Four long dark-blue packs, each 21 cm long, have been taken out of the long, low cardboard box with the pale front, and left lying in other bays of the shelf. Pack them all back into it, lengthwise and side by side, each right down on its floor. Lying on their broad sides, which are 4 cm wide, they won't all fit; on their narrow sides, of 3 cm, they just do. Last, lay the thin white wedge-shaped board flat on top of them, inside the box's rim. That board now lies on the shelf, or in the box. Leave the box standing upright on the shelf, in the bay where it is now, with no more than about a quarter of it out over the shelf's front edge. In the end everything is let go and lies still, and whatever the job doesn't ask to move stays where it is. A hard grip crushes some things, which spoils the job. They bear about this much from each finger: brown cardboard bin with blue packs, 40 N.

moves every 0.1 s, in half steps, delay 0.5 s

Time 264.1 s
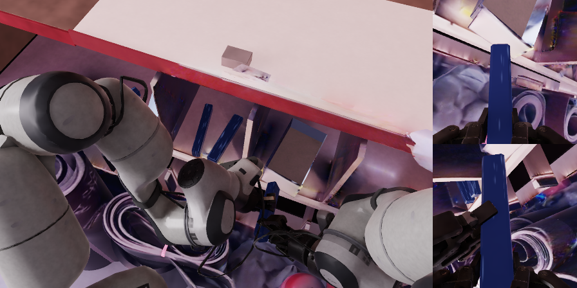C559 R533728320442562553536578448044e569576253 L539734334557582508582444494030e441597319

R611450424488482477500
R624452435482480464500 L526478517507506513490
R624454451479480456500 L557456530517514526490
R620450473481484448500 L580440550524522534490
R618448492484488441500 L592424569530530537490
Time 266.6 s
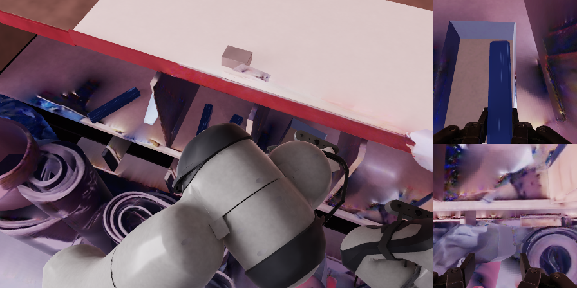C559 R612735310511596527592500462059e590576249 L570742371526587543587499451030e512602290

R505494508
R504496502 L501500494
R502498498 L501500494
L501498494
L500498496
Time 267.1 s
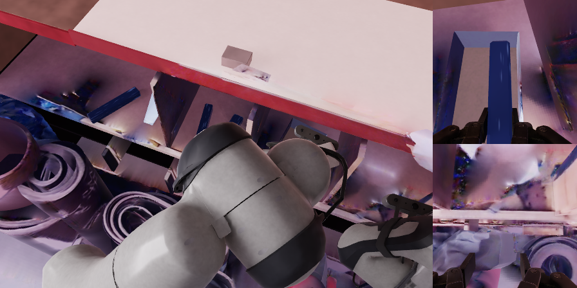C559 R611732316512594531594500465059e590576249 L569740376525586545586501449030e512603290

hold
hold
L496498500
hold
hold
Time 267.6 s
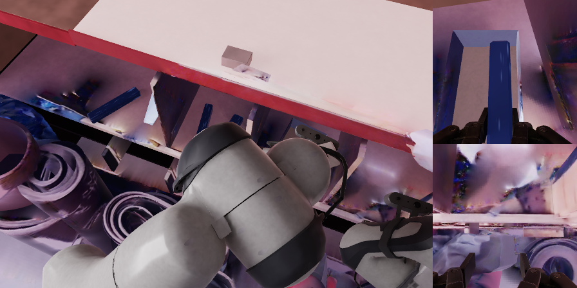C559 R612732316512594532593501464059e591576249 L570740375525586544586501449030e512603290

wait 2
L508508515496502502490
L517514532490502505490
L529518551490502505490
L539518570492504503490
L544522580496504500490
L546530580498502500490
L538534560
L532534539
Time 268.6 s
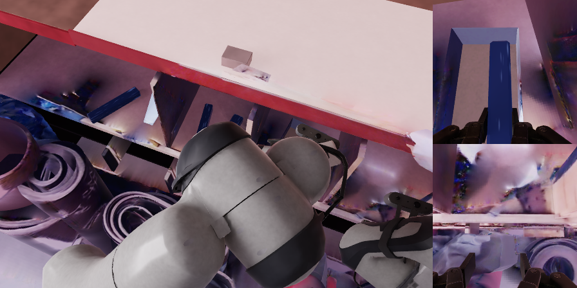C559 R612732317512594532593501464059e591576249 L571741376523589540586501449030e512603291

L525544524
L520552516
L516560514504504498490
L516564514506504495490
L513564513507504493490
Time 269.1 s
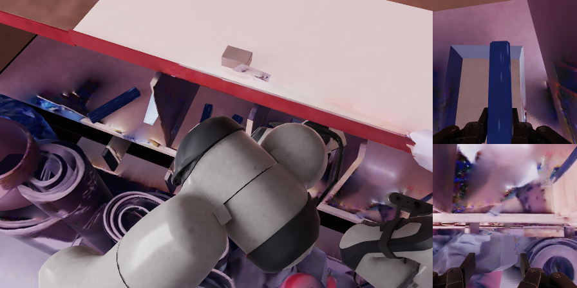C559 R612732316512594532593501464059e591576249 L575741386522590538586501450030e512607295

L511566511509502493490
L511556509505502493490
L511546509504502496490
L511534509504502496514
L511526511502500496506
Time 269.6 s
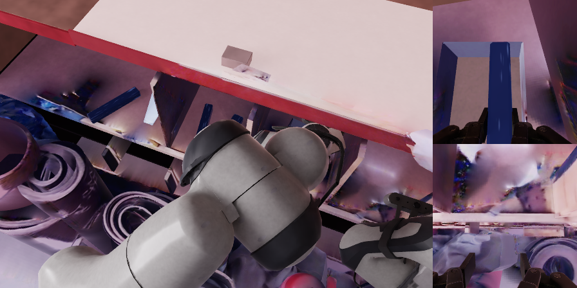C559 R612732316512594532593501464059e591576249 L576747386522589539586501449030e514612297

L511524511502500496506
L511524511
L506492503
L501458494
L476432460504502498500
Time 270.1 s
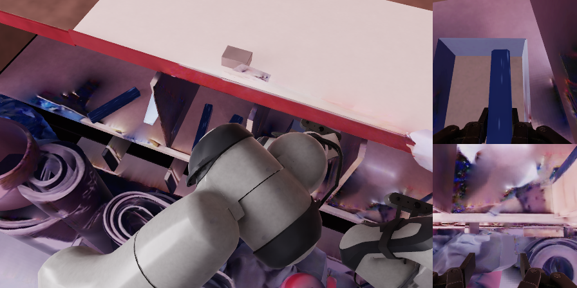C559 R612731316512594532593500464059e591576249 L575751386523589540585502448035e515615298

L450414429
L408418389500504502500
L377426360498506504500
L352436350495506509500
L340442352491508511500
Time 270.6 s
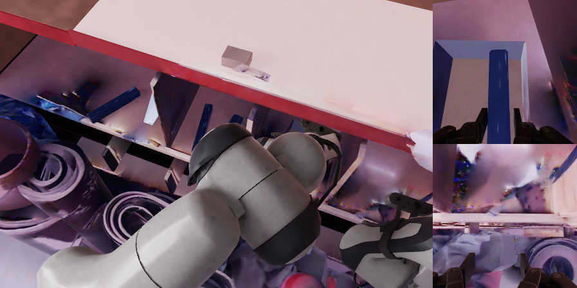C559 R612731316512594532593500464059e591576249 L577750387525587542586500448035e514613298

L331444363489506513520
L328444375488506515520
L322448390484506518520
L317450404482506518508
L309456425480504520500
